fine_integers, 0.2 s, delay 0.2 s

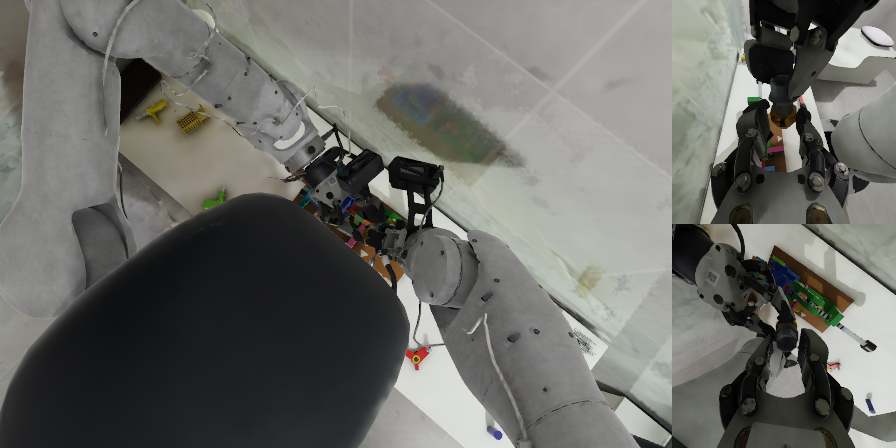R 299 -14 231, 8 45 -89, 54 -77 -34, 35. L 296 11 197, -12 -95 -29, -98 8 16, 34. Camera 156 -38 994, 14 12 -98, 65 -76 0
29918,-1385,23140,-25975,-7430,-2856,3487,29607,1085,19677,14127,-13545,8712,3372

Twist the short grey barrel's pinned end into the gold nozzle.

29784,-2181,24718,-25971,-7451,-2843,3376,29624,1099,19651,14142,-13562,8706,48
